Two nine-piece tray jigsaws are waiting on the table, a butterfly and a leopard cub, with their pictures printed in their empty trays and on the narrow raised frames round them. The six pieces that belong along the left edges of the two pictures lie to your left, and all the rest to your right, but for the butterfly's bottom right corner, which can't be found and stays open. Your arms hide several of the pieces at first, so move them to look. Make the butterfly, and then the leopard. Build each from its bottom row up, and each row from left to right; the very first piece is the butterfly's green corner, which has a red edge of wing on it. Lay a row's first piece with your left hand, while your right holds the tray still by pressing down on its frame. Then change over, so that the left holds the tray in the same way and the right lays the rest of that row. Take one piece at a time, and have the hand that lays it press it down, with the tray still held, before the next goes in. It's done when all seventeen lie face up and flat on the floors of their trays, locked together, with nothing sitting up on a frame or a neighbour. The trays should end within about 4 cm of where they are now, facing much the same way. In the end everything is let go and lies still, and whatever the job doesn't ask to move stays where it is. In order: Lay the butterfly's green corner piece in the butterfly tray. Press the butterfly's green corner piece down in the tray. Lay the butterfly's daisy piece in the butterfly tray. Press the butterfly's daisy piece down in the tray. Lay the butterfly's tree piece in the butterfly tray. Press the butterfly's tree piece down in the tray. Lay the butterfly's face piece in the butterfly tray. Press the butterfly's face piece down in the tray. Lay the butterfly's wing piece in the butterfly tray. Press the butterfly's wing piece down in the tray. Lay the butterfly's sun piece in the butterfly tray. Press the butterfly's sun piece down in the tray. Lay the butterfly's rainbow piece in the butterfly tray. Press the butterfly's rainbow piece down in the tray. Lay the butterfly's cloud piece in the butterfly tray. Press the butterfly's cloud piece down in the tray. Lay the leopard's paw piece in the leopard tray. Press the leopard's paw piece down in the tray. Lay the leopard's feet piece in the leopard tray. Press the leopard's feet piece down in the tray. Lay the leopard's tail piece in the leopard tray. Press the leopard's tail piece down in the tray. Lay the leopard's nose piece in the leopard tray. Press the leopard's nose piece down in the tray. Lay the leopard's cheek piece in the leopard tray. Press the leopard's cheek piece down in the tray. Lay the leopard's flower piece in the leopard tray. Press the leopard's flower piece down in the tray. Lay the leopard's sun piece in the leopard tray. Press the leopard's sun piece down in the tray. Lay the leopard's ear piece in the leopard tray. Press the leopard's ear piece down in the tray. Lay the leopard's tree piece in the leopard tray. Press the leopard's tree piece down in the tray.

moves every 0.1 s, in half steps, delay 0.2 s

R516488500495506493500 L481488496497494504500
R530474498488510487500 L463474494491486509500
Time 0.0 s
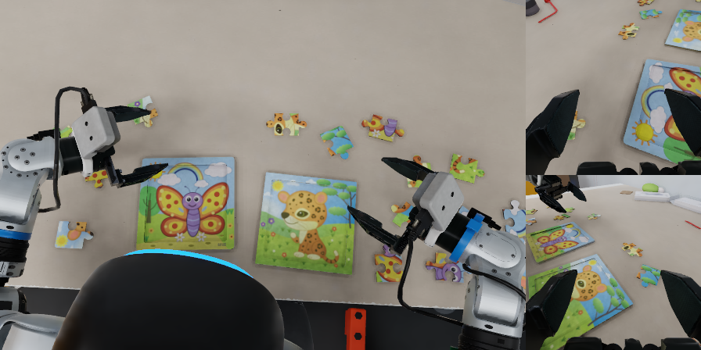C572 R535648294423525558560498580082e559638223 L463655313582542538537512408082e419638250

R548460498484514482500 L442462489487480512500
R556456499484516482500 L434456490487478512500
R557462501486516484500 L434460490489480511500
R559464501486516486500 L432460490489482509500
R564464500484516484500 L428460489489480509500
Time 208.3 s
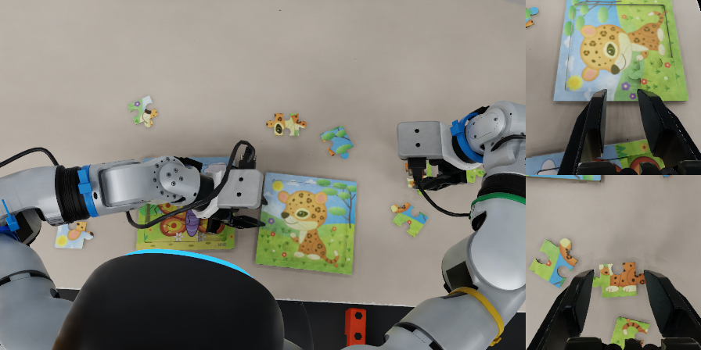C572 R559668304469595500504502600049e557616263 L503666287573568492490499401029e429624277

hold
hold
hold
hold
hold
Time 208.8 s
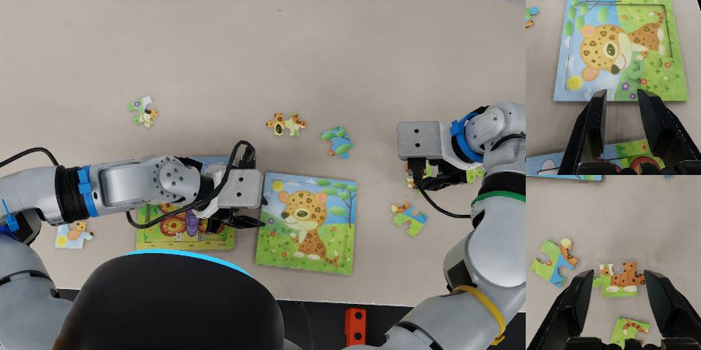C572 R559668304469595499504502600049e557616263 L503666287573568492490499401029e429624277

hold
hold
R500502500502504500500 L498500498
R498506500502508500500 L498500498500502500500
R496506500 L500508498
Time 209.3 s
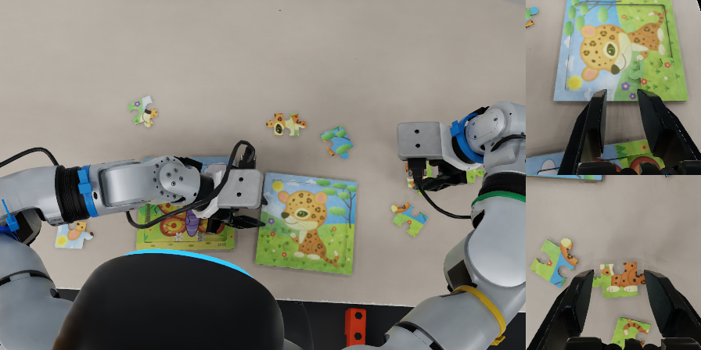C572 R559668304469595500505502600049e557616263 L502666287573568492490499401029e429624277

R494506501 L502516498
R498514498 L500520500
R496522499498504500500 L498518498
R498526496 L496518497
R499526494496502499500 L491520495497500504500
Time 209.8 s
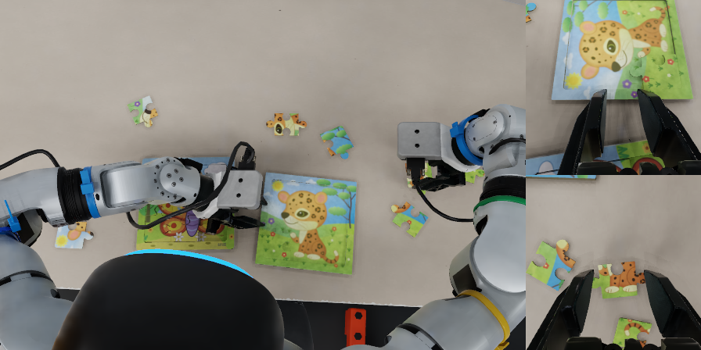C572 R559669305469595502508501600049e558616262 L502668287573568491489499401029e429624277

R499518494 L489522493497500506500
R501512494 L485524494495498509500
R499510494496500499486 L487524494495498509500
R499510494496500499486 L487522494495498509500
R499510494496500499491 L487522494495498509500
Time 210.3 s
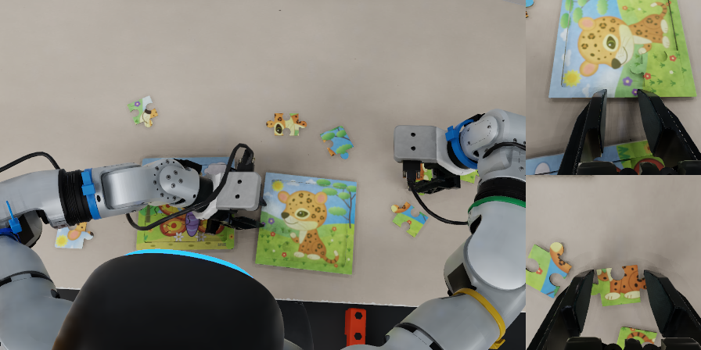C572 R559672305469595502510501600046e557617262 L502669287573567491489500401029e429625277

R499508494 L487520492495498509500
R499508494 L487520494495498509500
R499508494 L487522492495498509500
R500500496498500500506 L487520494495498509500
R500494498 L487520494495498509500
R500492498 L487520494495498509500
R500486500 L489520493495498507500
R500482502 L489520493495498507500
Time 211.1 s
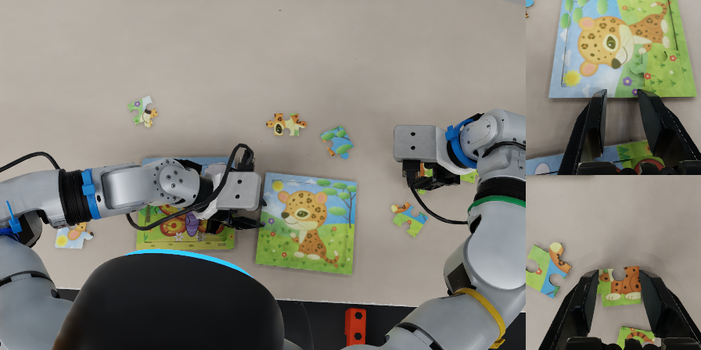C572 R559672304469595502510501599039e557617262 L502669287573567491489500401029e429625277

R499478504 L489518493495498507500
R499476504e507476495 L489518491495500507500
R499480504e506480497 L489518491495500507500
R498490500 L489518491495498507500
R496498500 L489518491497498506500
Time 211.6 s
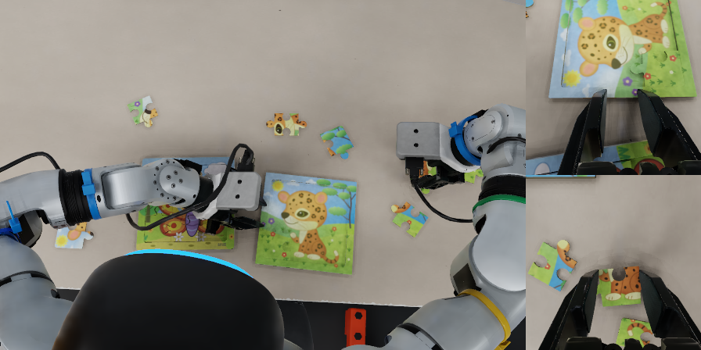C572 R559668304470595501510502599039e558615262 L502669287573567491489500401029e429625277

R496496502 L489518491497498508500
R499496504 L487520494495498509500
R499496504 L487520492495498509500
R498496502 L487520494495498507500
R498496502 L487520494495498507500
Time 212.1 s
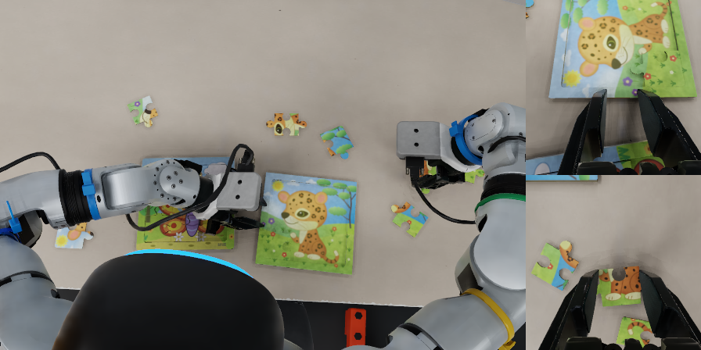C572 R559668304470595500510503599039e558614262 L502669287573567492489500401029e429625277

R498496502 L487520494495498507500
L489518491495500509500
L489518491495500509500
L487520492495500509500
L487520492495498507500
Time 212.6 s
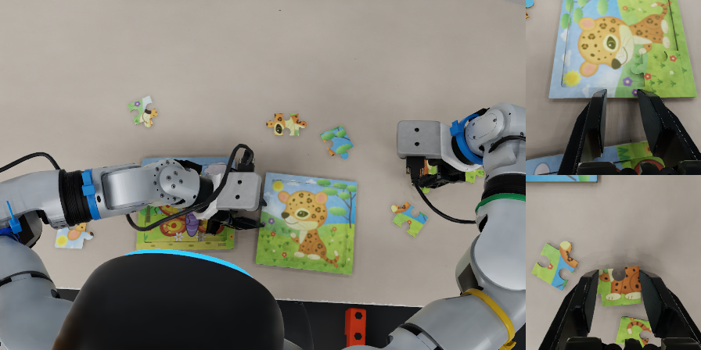C572 R559668304469595501510502599039e558614262 L502669287573567492489500401029e429625277

L487518492495498507500
R497488492502510500500 L487518492495498507500
R492474483502522500500 L487520494495498509500
R484478466500534500500 L487520494495498509500
R471496457498540502500 L487520494495498509500
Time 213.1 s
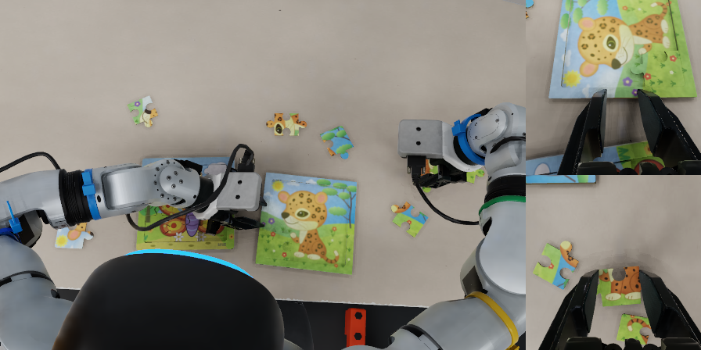C572 R560666304470595503514501599039e560612260 L502669287573567492489500401029e429625277

R468504450498544502500 L487520494495498509500
R470504449498544502500 L487520494495498509500
R470502449498544502500 L487520494495498509500
R472504449498544502500 L487520494495498507500
R474504449498544500500 L487520494495498507500
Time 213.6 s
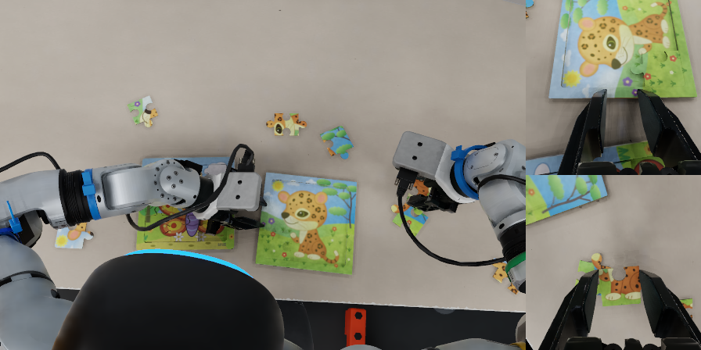C572 R556664295472595513544500590039e567604246 L502669287573567492489500401029e429625277

R476502449498544500500 L487520492495498507500
R476502449498546500500 L487518492495500509500
R475502447498546500500 L487518492495500509500
R473506445498546500500 L487520494495498509500
R475510445498544502500 L487520494495498509500
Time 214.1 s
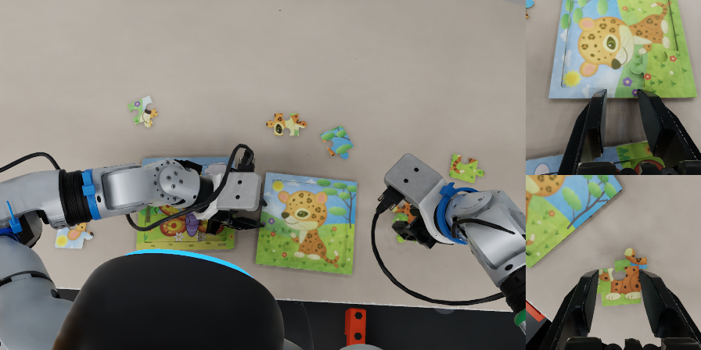C572 R551664285479595522572500569039e568599237 L502669287574567492489500401029e429625277

R478524450498544502500 L487520494495498509500
R481536458498546502500 L487520494495498509500
R484540468496538502500 L487520494495498507500
R491534475498532502500 L487520494495498509500
R496524486498518500500 L487518492495498507500
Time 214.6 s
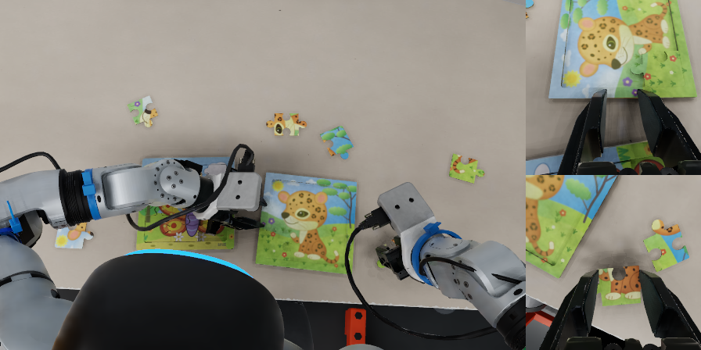C572 R547667276487595529591500541039e567596232 L502669287573567492489500401029e429625277

R497518488498508500500 L487518492495500507500
R499510492 L487520494495498509500
R501508492 L487520494495498509500
R501506492496500499514 L487520492495498509500
R501506492496500499511 L487520494495498509500
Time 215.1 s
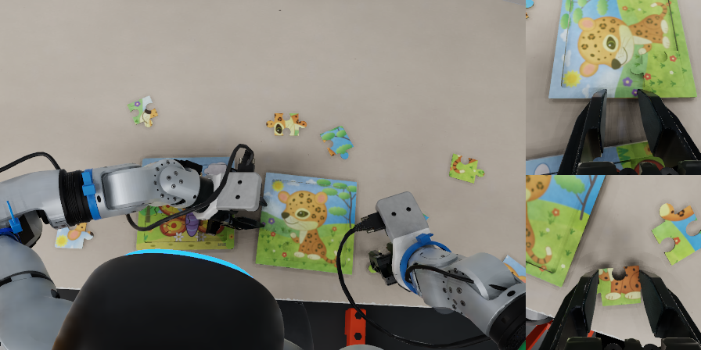C572 R546671274490595530595500531039e567598232 L502669287574567492489500401029e429625277

R503506490496500500506 L487520494495498509500
R501504494 L487520494495498509500
R501504496 L487520494495498509500
L487520494495498509500
R500490498 L487520494495498509500
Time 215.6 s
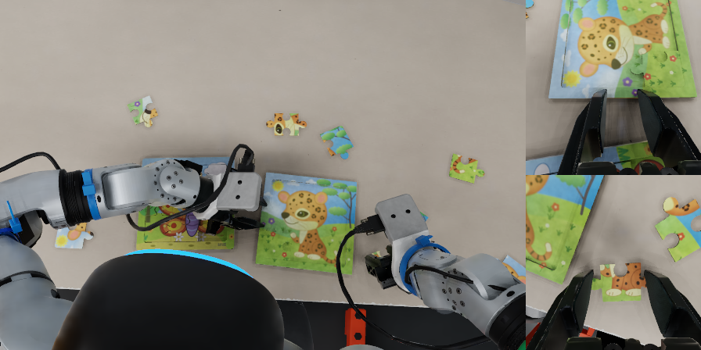C572 R546671273489595529595501531050e567598232 L502669287573567492489500401029e429625277

R500478500 L487520494495498509500
R500472500502488500500 L487520494495498509500
R496472500504478501500 L487520494495498509500
R500482500506464501500 L487520494495498509500
R502490500508458503500 L487520494495498509500
